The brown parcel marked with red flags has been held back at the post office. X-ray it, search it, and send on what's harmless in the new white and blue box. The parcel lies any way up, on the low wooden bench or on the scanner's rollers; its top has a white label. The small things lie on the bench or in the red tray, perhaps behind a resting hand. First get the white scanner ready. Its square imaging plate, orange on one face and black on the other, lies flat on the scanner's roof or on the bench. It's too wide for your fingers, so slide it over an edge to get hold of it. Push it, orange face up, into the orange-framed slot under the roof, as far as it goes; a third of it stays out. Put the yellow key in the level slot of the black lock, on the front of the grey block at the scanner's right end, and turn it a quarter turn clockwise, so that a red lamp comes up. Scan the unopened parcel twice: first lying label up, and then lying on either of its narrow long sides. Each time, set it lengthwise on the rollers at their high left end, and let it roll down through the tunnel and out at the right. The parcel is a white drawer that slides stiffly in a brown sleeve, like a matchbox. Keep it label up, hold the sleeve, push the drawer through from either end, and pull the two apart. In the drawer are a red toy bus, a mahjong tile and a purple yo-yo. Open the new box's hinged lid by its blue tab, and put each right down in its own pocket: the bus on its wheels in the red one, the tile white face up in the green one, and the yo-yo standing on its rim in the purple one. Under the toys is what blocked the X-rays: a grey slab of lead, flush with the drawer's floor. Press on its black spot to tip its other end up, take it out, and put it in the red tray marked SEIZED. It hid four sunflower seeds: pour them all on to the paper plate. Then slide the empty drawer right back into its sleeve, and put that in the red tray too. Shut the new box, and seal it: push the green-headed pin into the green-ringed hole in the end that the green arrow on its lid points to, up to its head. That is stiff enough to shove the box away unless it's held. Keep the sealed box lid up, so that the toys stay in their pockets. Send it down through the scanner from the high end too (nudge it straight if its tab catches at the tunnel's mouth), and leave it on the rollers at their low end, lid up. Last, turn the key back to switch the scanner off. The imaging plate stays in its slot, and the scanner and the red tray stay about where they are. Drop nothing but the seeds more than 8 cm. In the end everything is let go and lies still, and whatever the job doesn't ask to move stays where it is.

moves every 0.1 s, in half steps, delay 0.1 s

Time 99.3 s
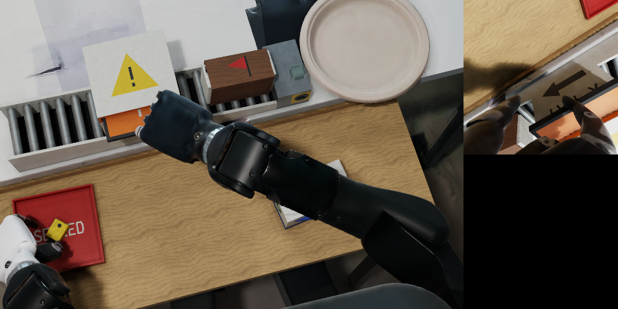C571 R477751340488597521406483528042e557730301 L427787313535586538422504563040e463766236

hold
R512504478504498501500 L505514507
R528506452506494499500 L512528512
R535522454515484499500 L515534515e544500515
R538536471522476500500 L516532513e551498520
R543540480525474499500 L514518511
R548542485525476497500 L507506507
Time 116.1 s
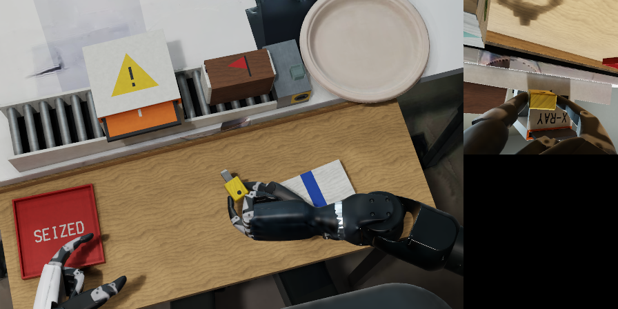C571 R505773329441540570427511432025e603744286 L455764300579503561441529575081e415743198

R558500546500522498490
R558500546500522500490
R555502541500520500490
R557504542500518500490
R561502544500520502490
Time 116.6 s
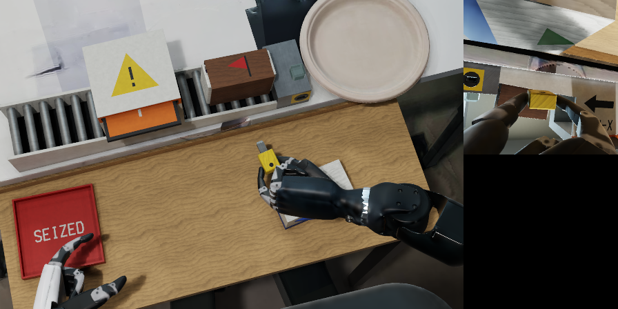C571 R519773341455540580416511447025e610741285 L455764300579503561441529575081e415743198

R559502542500520500490
R550504534500516500490
R541502528500512500490
R534500523500510500490
R527500517500508500490
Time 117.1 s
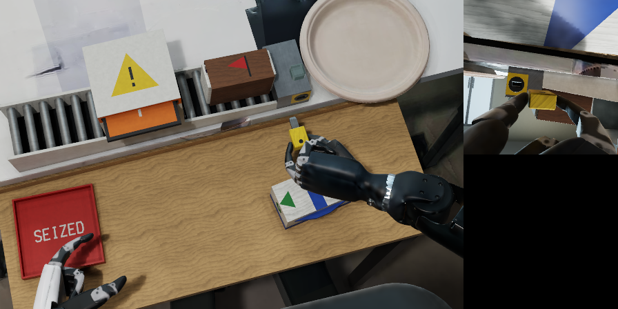C571 R529772349465540585410511458025e613740284 L455764300579503561441529575081e415743198

R521500516500506502490
R515500509
R506502509
R500504510
R497504514
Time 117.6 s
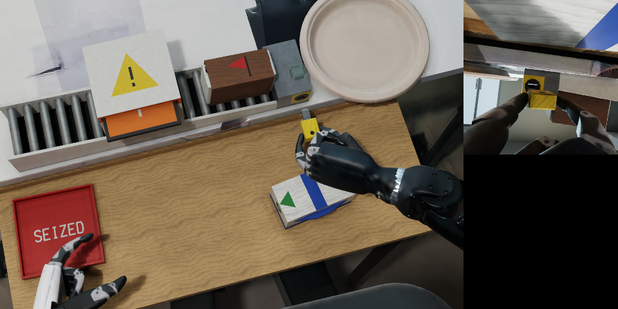C571 R534774353469541586408511461025e614740284 L455764300579503561441529575081e415743198

R493500513
R489496512
R490496510
R491494504
R492494500
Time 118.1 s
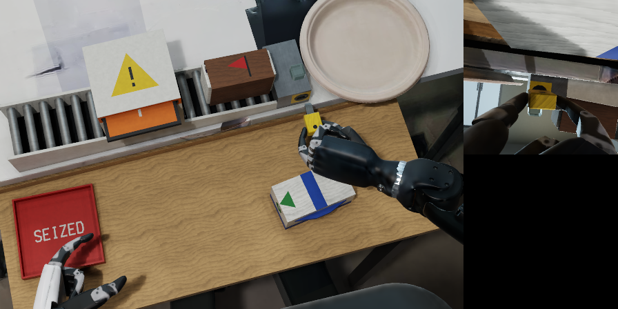C571 R534774355469541586408511462025e613739285 L455764300579503561441529575081e415743198

R490496498
R492496498
R492496498
R494496499
R496498499
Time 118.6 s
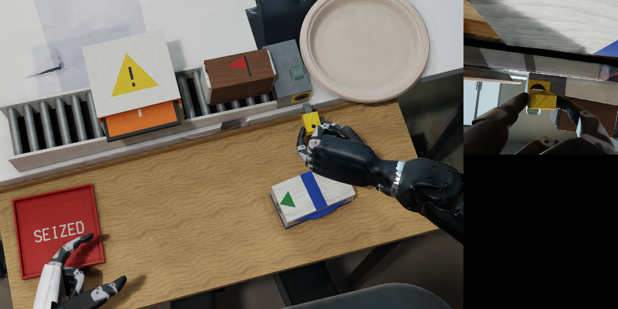C571 R533774355468541586409510461025e613740285 L455764300579503561441529575081e415743198

hold
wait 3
R499502504
R497502507
R496504509500498500490
R494504509
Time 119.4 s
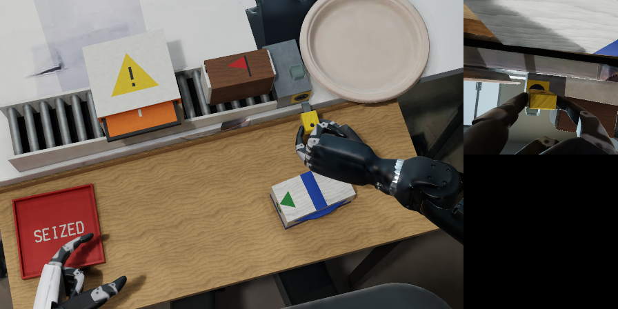C571 R533774356467541585409510460025e612740285 L455764300579503561441529575082e415743198

R495502513
R495500513
R496500509
R496500511
R495500513
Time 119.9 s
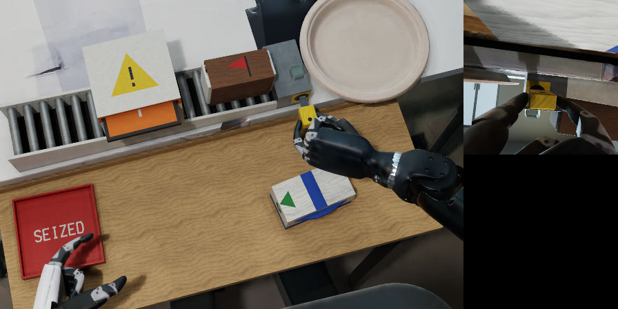C571 R532775359467541585409510460025e609739287 L455764300579503561441529575082e415743198

R496500509
R496500511
R495500513
R496500511
R496500511
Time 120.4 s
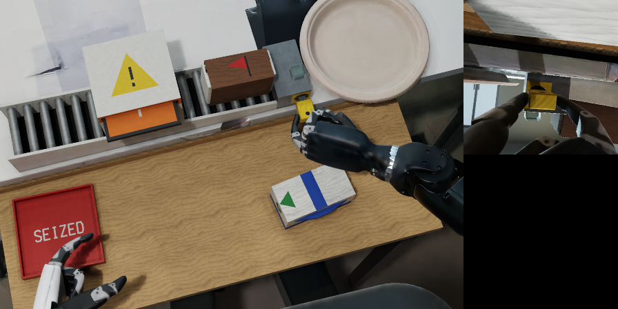C571 R531775362467540585409510460025e607739289 L455764300579503561441529575082e415743198

R495500513
R498500510
R499500504
hold
hold
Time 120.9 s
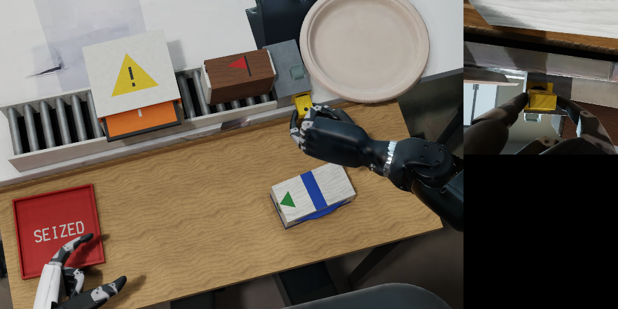C571 R531775363466540585409510459025e606739290 L455764300579503561441529575082e415743198

hold
R500500502500500500519
R500500502500500500519
R500500502500500500514
hold
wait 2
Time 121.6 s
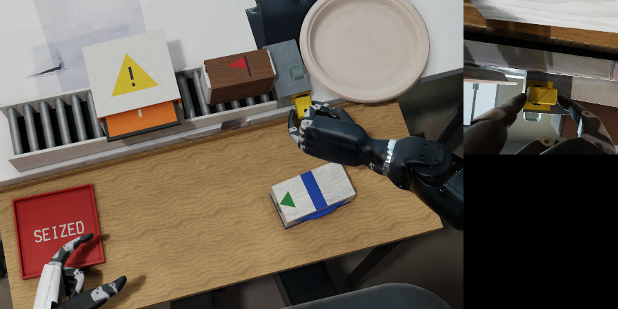C571 R531774363466540585409510459031e606739290 L455764300579503561441529575082e415743198

hold
R500502498501514494500
R501502496502530488500
R494502487503532486500
R494510480501532486500
R491510482498532487500
R489508484498534487500
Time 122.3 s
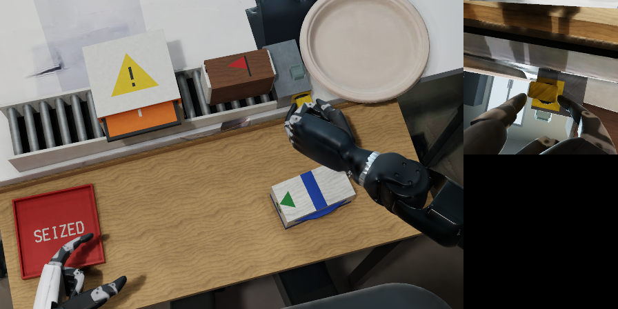C571 R532774364495540592403521486031e604742288 L455764300579503561441529575082e415743198

R489506486500532488500
R487504485500532488500e457508510
R488504488500518492500e473498513
R488496498
R495492503502500500465
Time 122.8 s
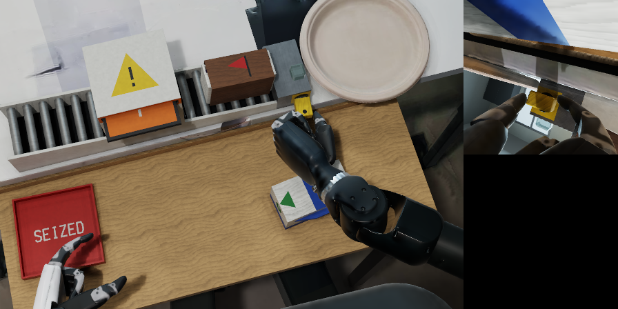C571 R531776361520539590405530508032e597745288 L455764300579503561441529575082e415743198

R498496502502498500465
R500496502502498500477
R498496502500500500477
R498498502500500500477
R500498502497500516490
